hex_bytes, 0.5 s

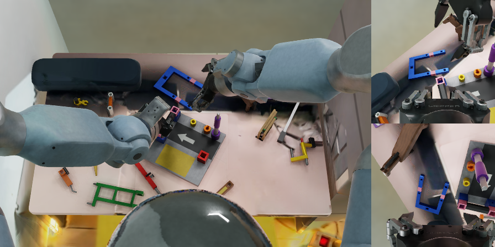R 27 1082 627, -38 84 38, -39 23 -89, 96. L -48 1102 562, 24 77 60, 73 26 -63, 28. Camera 1215, 0 90 43, 100 0 0

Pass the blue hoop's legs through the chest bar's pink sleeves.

819731B047646D8A5511E82D7F978E8ACA00A12B7A
